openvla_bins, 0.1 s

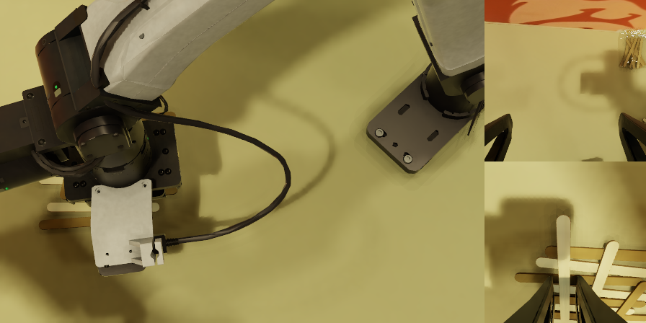R -108 26 753, 0 33 94, -99 14 -5, 21. L -453 75 429, -33 -4 94, 72 -66 22, 98. Camera 737, 0 -33 -94

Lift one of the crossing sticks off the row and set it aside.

128 128 127 128 127 128 54 128 128 128 128 128 128 255
